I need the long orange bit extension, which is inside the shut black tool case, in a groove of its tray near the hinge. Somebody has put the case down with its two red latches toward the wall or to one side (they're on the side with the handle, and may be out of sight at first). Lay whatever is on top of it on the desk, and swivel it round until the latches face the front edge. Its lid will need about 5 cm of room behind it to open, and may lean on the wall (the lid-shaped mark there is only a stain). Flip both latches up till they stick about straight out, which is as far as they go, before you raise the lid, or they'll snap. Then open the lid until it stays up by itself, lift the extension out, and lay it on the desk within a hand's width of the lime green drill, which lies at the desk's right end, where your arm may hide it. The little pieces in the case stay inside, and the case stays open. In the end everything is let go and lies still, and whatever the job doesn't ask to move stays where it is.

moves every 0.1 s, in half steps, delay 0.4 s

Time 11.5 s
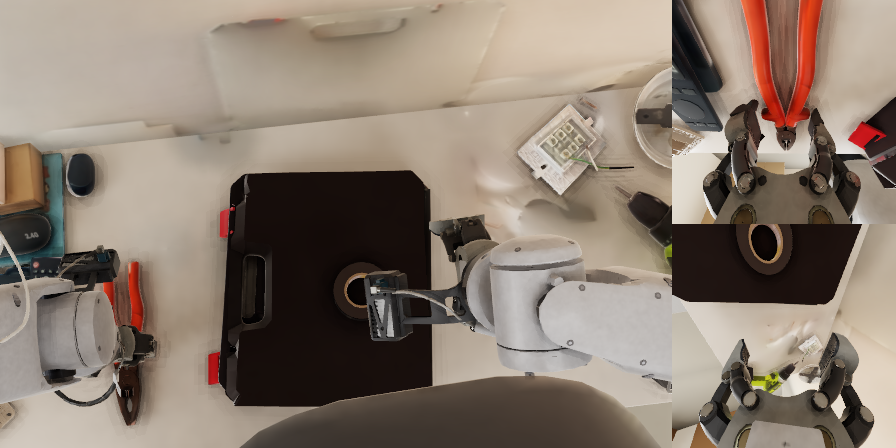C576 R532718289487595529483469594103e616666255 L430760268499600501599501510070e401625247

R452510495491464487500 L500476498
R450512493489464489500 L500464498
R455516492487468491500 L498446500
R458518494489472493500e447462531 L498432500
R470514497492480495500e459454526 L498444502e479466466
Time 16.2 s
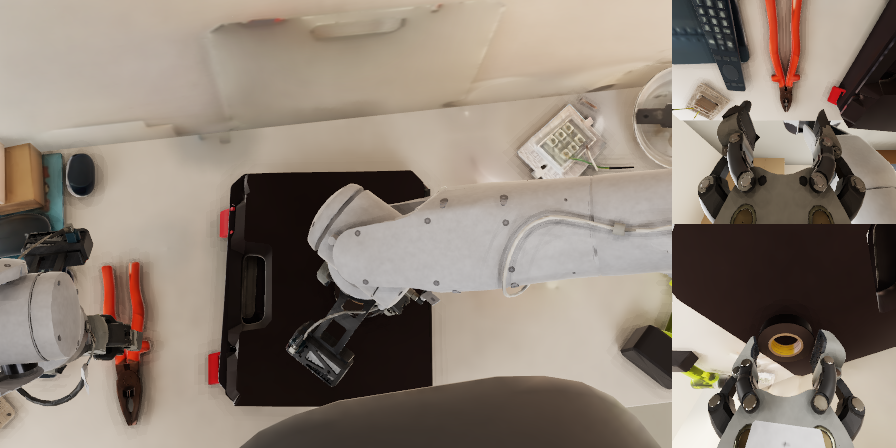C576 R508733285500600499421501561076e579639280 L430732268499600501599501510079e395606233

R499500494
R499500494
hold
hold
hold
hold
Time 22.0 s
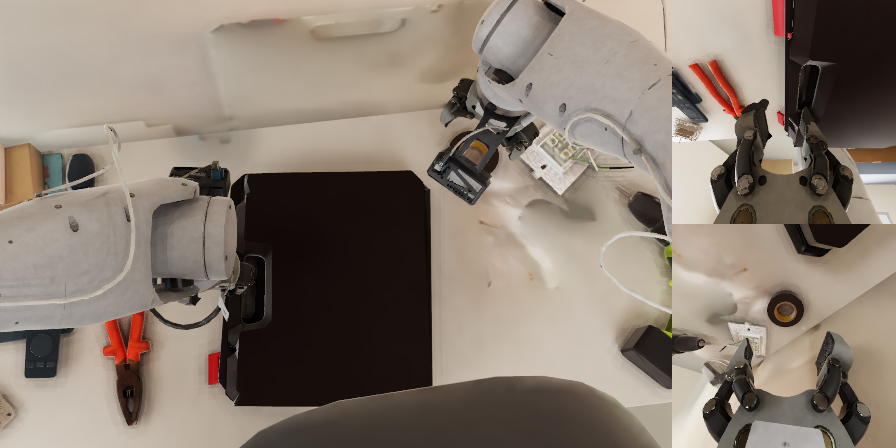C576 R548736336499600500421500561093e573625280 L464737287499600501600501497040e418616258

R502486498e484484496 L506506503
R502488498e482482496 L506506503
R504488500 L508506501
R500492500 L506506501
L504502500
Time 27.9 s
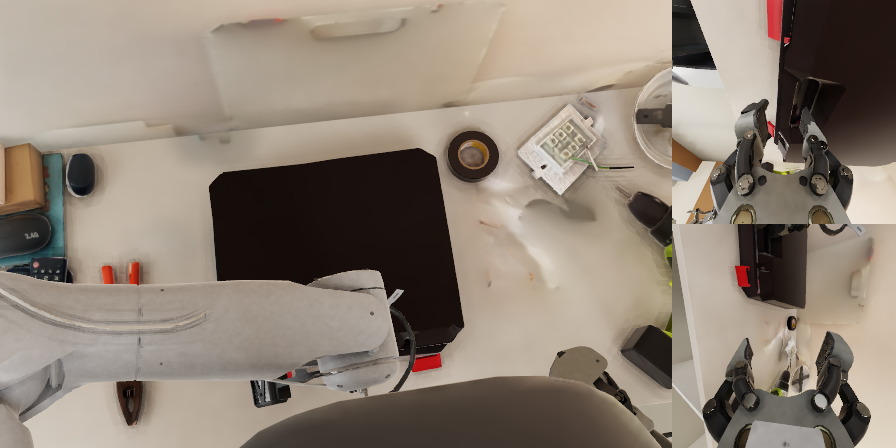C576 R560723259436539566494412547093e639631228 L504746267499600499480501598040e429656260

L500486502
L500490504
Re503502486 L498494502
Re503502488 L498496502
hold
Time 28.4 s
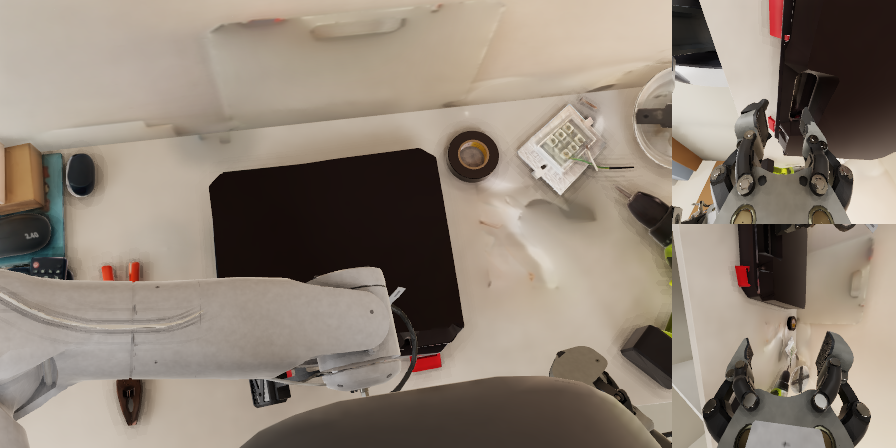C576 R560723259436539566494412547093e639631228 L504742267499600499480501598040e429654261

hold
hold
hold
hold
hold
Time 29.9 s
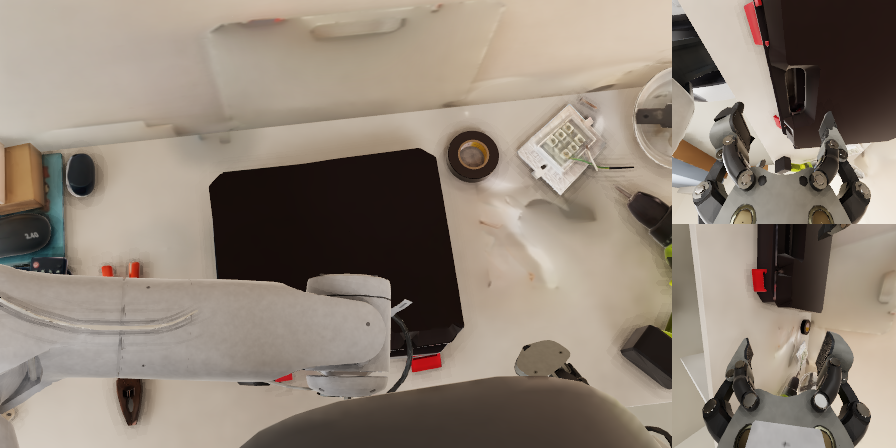C576 R552732260440553560486419557093e641640220 L503738269499600504505496600095e427649262

R443524508513510507500e462612418 L489488507506538501500e492464503
R440526496521512510500e450608413 L487488509506538501500
R445530485521514510500 L489490505504538500500
R447528483521512510500 L489490505504538500500
R461520486515508508500 L491492505506540499500
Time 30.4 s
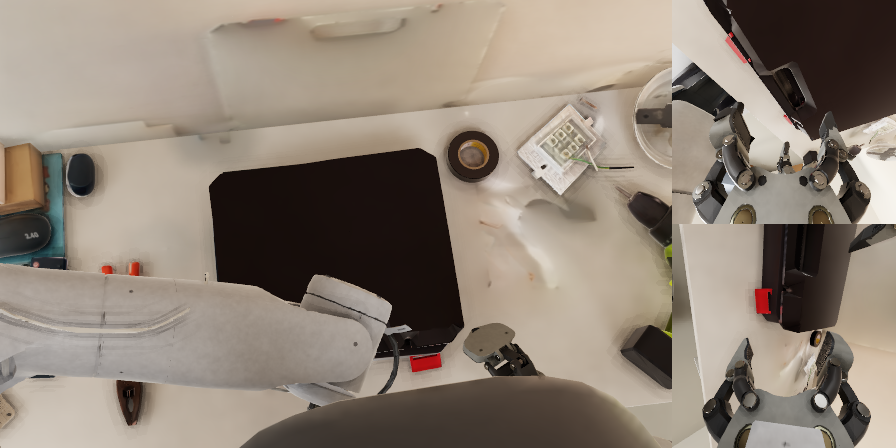C576 R540740265443558558484423562093e638659209 L501734270501600509540491591095e425642262

R475514491510506505500 L489492505506538499500
R488506499 L490494501504538500500
R494504499 L490494503506538499500
L490494503506538499500
L490496501504538498500
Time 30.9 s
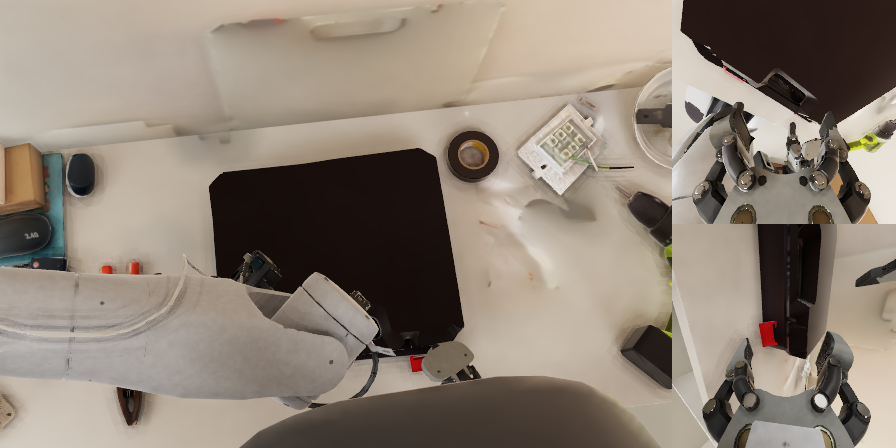C576 R528746263445543572494412548093e627679194 L499731271506599513570487570095e421636261

L492496503506536497500e492460495
L490498503506536497500e498446498
L483496504510540501500
L486498503510538501500
L488500499510536499500
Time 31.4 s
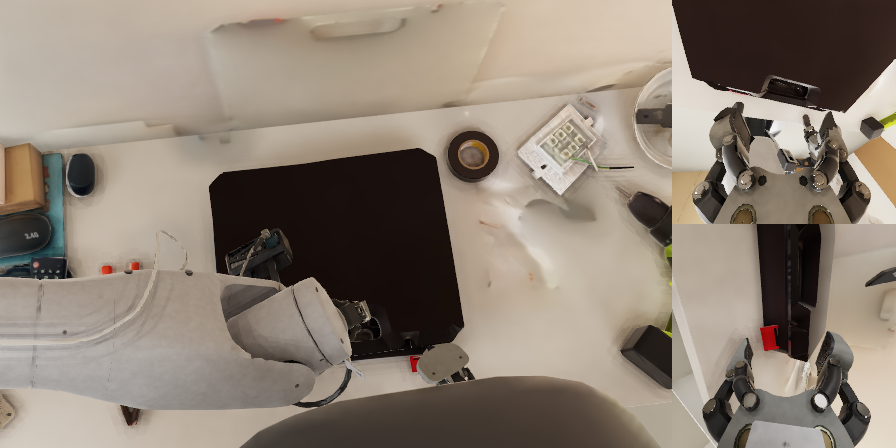C576 R527746263446541573496412547093e625680193 L497730272513598514589482541095e416634259

L488500499510536497500e508448497
L486502499510536499500e512446497
L482502502514538501500
L486504499514536499500
L486506497514536501500
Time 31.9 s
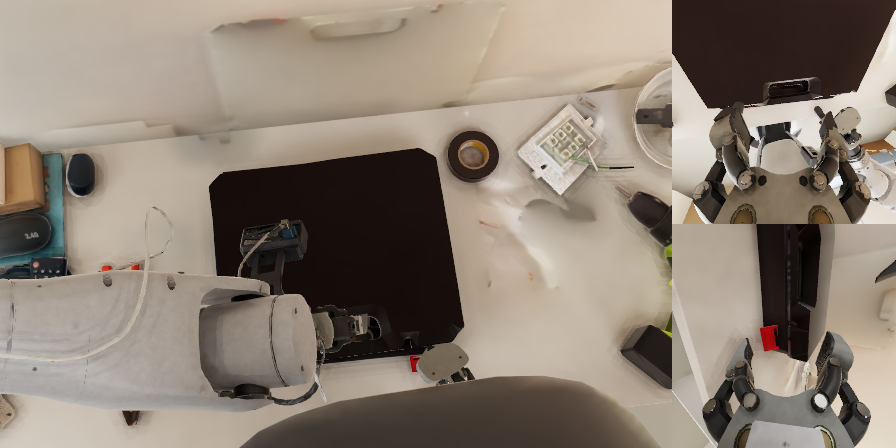C576 R527746263446541573495412546093e625681193 L496729272522596517597477506095e415624258

L486508497514536501500
L488508495516534500500
L487508493518534500500
L487508493518534502500
L486510495520532502500e498498498
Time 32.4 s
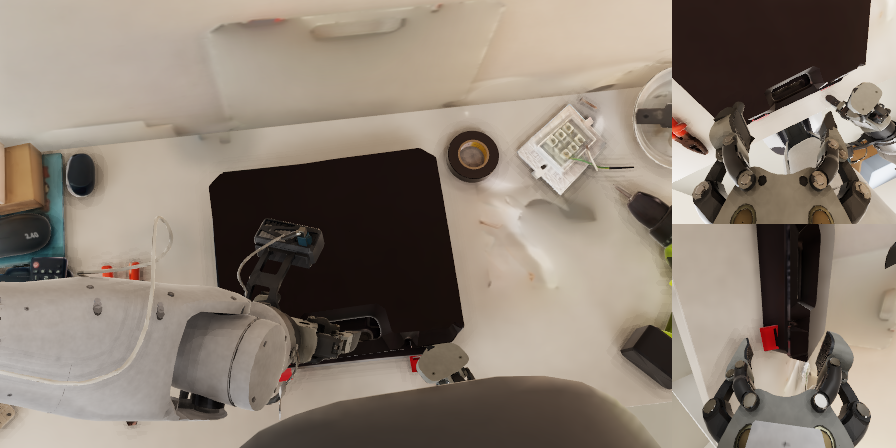C576 R527746263446541573496412546093e625681193 L494729273530593521593477471095e416615257

L489512493522532502500e496504500
L489514489522530502500
L489516487522530504500
L487516487525528507500
L487516487527528507500
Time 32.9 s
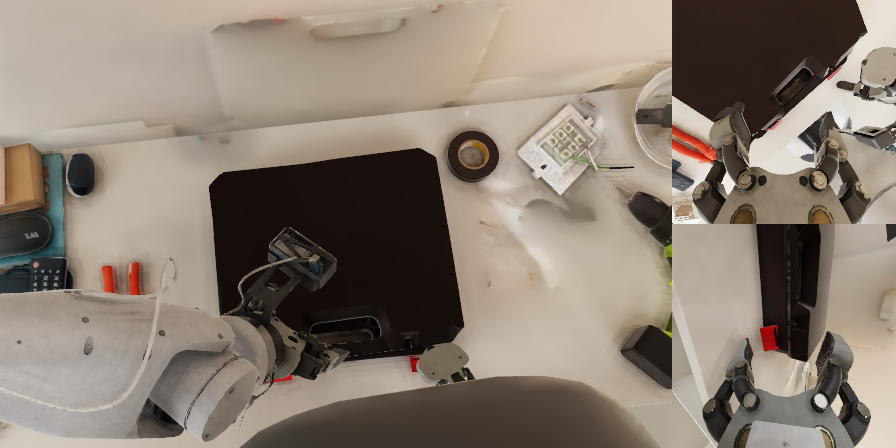C576 R527746263446541573496412546093e625681193 L492730272538589527578485440095e417612256

L490518483525528507500
L488520483525526507500
L488520481527524509500e519528516
L488520479527522511500
L492522477527520511500
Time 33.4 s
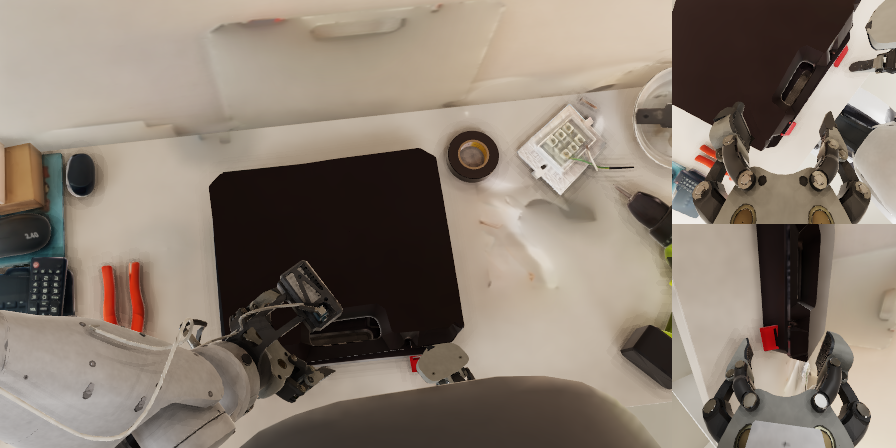C576 R527746263446541573496412546093e625681193 L490733271543582537560505420095e420613258

L492522479529520511500
L492524475529520513500
L490524481519522512500
L494516483517510508500
L491514489527504511500e312634413
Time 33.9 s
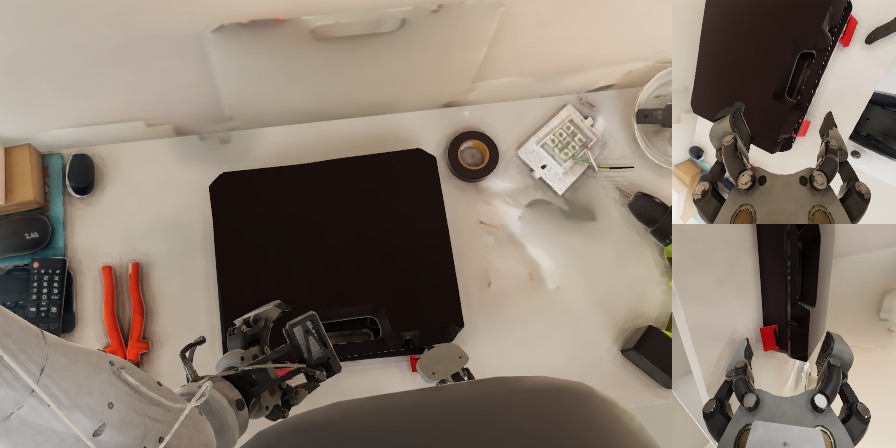C576 R527746263446541573496412546093e625681193 L488736269546573551542533415095e426619262

L493516485541506514500e284672388
L480516494556504520500e305688380
L465514509570500523500e347684384
L454512516578498528500e388676393
L450510515580494528500e412664393
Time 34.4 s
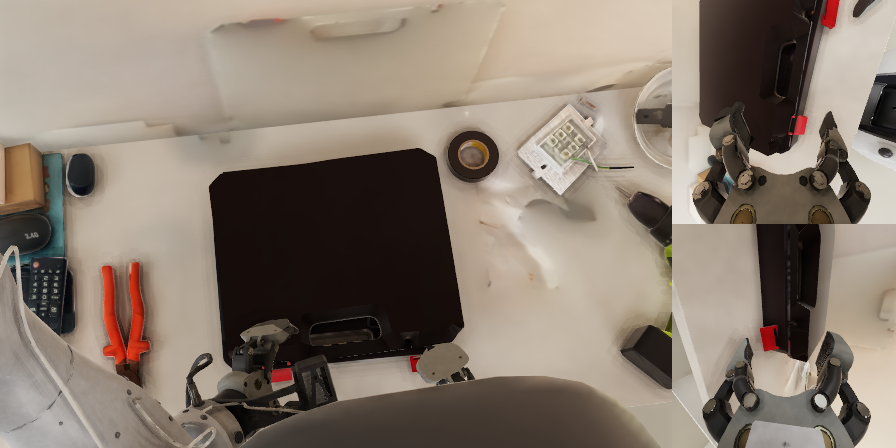C576 R527746263446541573496412546093e625681193 L488740264550570551526544414095e428628263

L450506515574492525500e426644396
L453504511566490523500e438628397
L457504504556490520500e449610401
L464506496547490517500e461592410
L475510489529494511500e473566427
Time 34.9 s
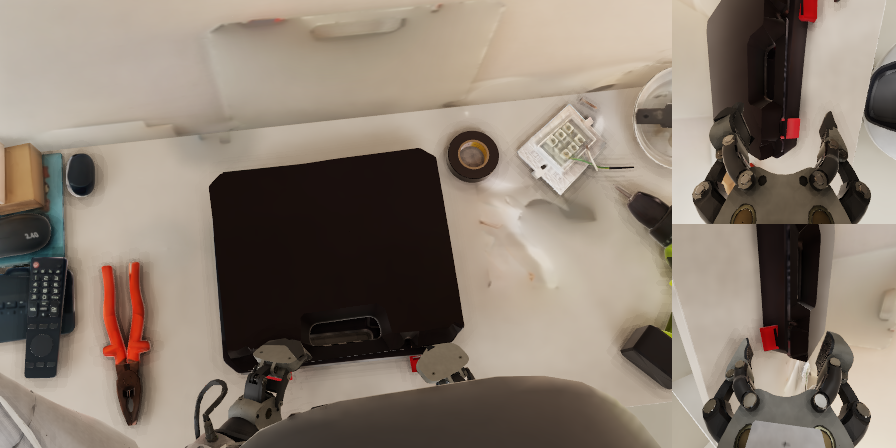C576 R527746263446541573496412546093e625681193 L489744261550562561513564424095e411649253

L487514487513498507500
L495508493511500507500
L499508494506500503500e493520471
L503504494e490512477
L496502498
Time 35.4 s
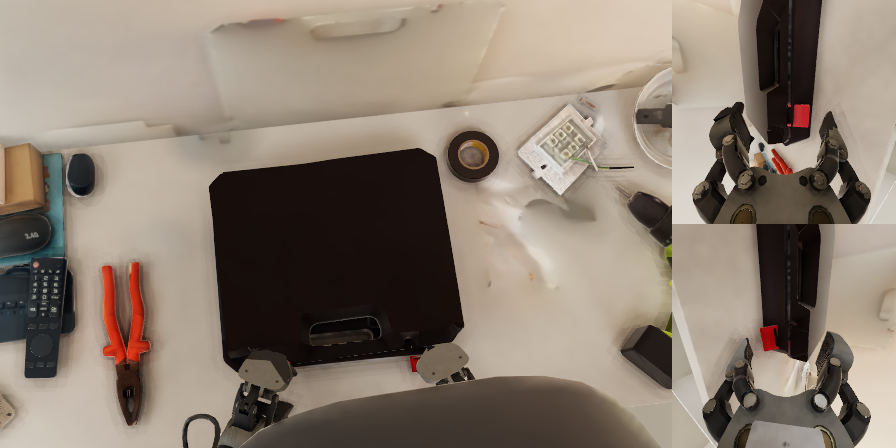C576 R527746263446541573496412546093e625681193 L483745261541543581506587451095e402667237

hold
hold
hold
hold
hold
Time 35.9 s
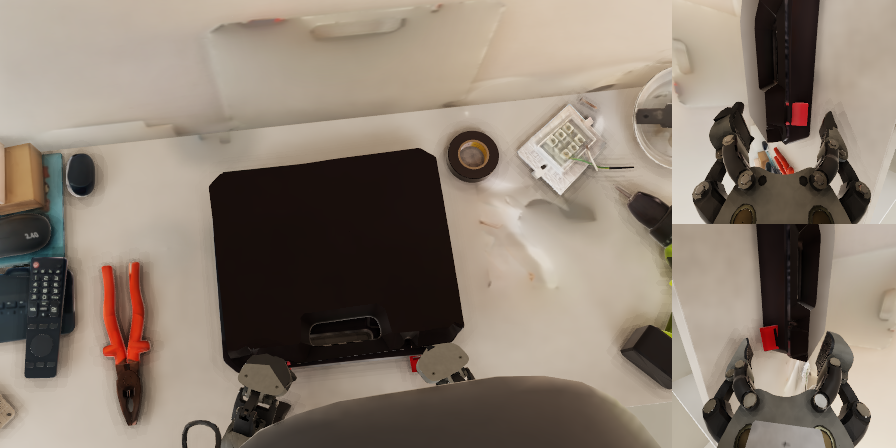C576 R527746263446541573496412546093e625681193 L483745260540540582504589454095e401670232

hold
L501510512
L502518524500498500500
L501516534e497508488
L498510536e490504481
L491506531
L495502530
L495500526
L494500520e491500487
L497496506e488504479
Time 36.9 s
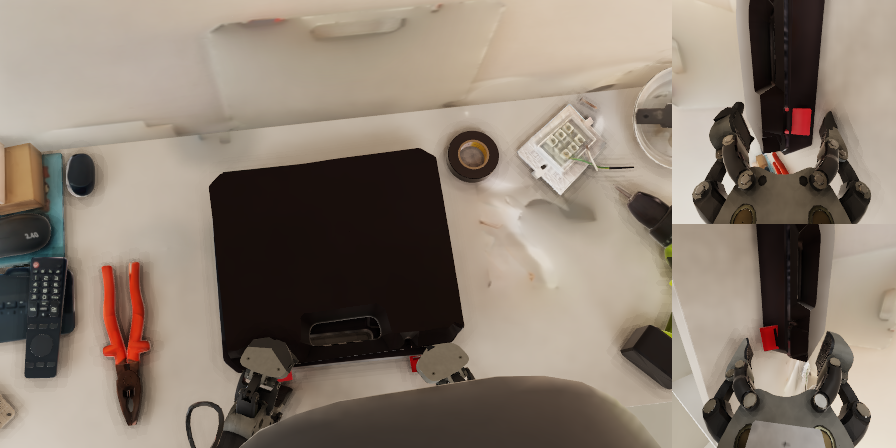C576 R527746263446541573496412546093e625681193 L483749266540540582505589454095e401671231

L496490496
R499506508500498500500 L499484492
R498512518 L501478488
R497512526 L501472488
R497510530 L503468490e484492482
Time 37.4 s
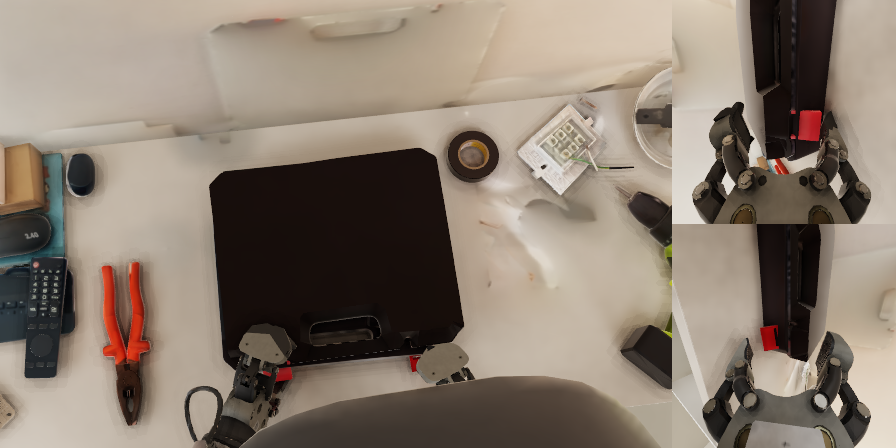C576 R527746263446541573496412546093e625681193 L483748270540540582504589454095e399670229

R499506530 L503486494e490500483
R499502530 L502504498502502498500
R500502524 L502510500503510494500
R500502520 L502508502501516492500
R503496510 L493504505501516494500
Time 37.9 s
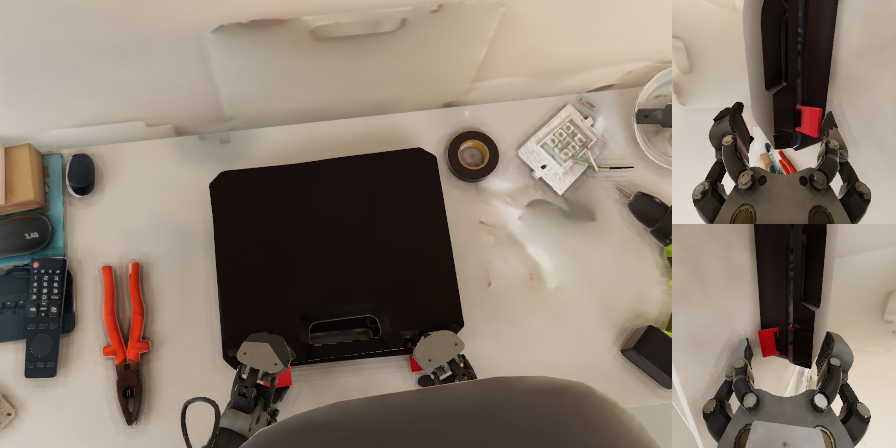C576 R526748267445541573495411546093e623683194 L483743267540541582504589454095e396669227

R504488502 L493500509501516492500e481480488
R504480496 L497500508501514494500e483486484
R503478494 L497500510500508496500
R502482496e503492488 L502500504500506496500
R500484498e503492488 L498500504
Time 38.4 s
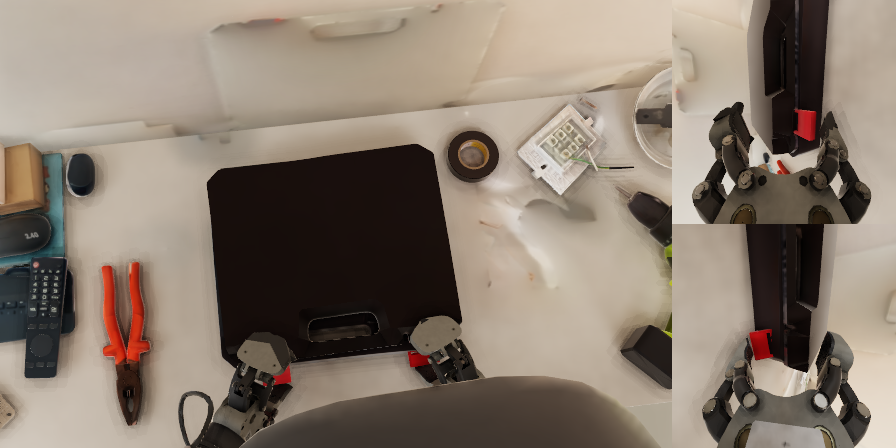C576 R526748271445541572495412547093e623684196 L484744267552537577505589454095e394667226

R500482498
R500482498 Le495504485
R500480498 Le494504483
R500482500
R500484500
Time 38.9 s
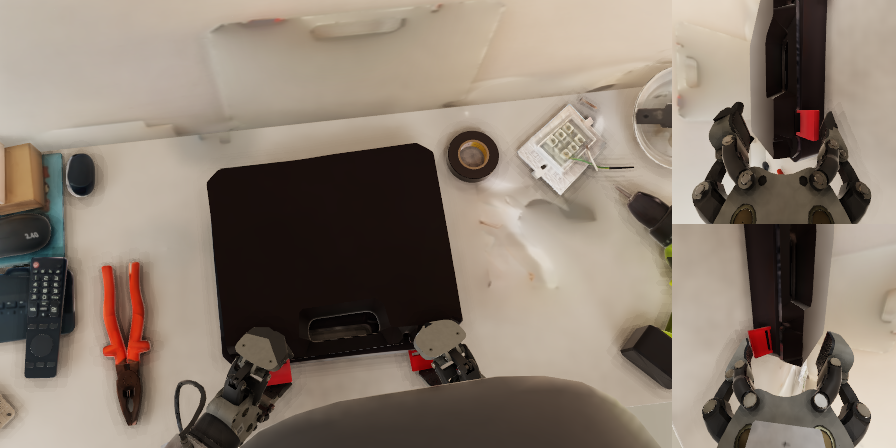C576 R526745269445542572495412547094e624682194 L484744268558534574505589455095e392665224

R500490502
R500492504
R500494504
R500494504
R500494504
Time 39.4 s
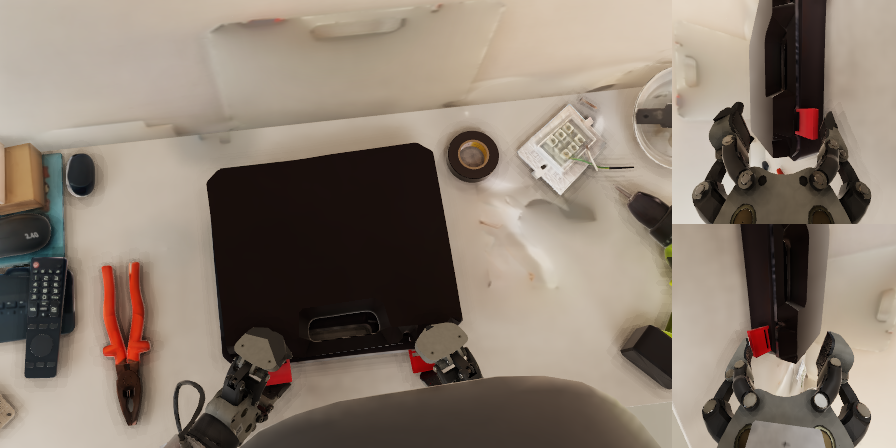C576 R526742268445542572495412547094e625681194 L484744268558535574505589454095e392665222

R500494504
R500494504
R500496502
hold
hold
hold
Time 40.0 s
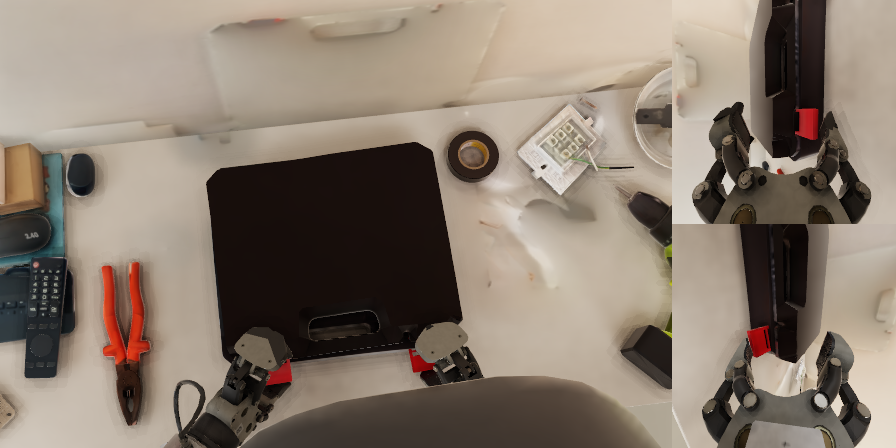C576 R526742268445542572495412547094e625680194 L484744268558535574505589455095e391665222

R505496490500494502500 L499482508500502498500
R508496481500488504500 L499464514500504498500
R519500468497482508500 L497448512502508496500
R528504457495478510500 L499442506503512492500
R537510453495476508500 L497432508505514490500
R541514456495476508500 L497424512505516490500e469450463
R531516473498484502500 L495450512505510494500e481470470
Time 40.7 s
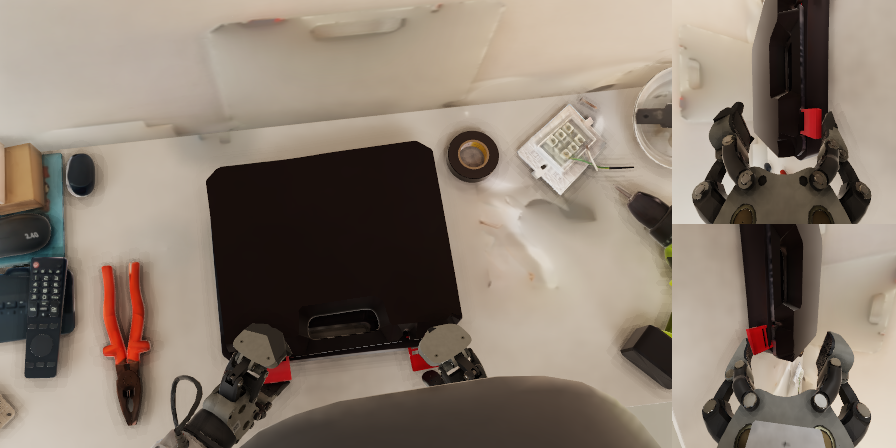C576 R527739267439538570496411545094e628677196 L484740268560534572504589454095e389662221

R524514482498490500500 L494446518505508492500
R518508482498490502500 L496434518505514490500
R520512484496492500500 L496438520507512493500
R513512491496498500460e503494494 L496438524507508495500
R509510495498500500460e499500490 L495430528507508495500
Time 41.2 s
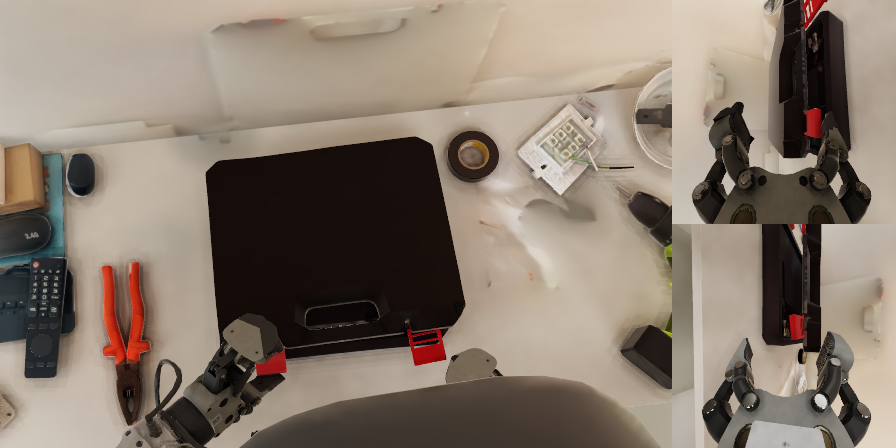C576 R533739258425533557495411545094e636666202 L484726269571529564504589455095e383651215

R505512494498502498460 L495436528506506497500
R505510494498500498460 L495438534506502499500
R504508496496500498471 L494432538
R504510496496500498485 L496434538506498499500
R500504502 L496436542508498499500
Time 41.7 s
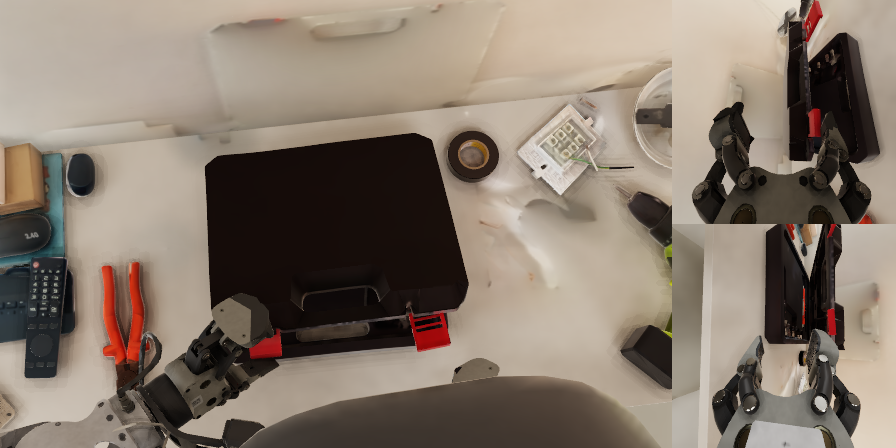C576 R535739257422532554495411545056e637663202 L483712272579523557504590457095e380643209

R497498506 L496436544506500501500
R497494508 L496440542508500501500
R492488515498502500500 L495442548508498499500
R488484523494504497500 L495444552506498499500
R488480523 L495446550508500499500
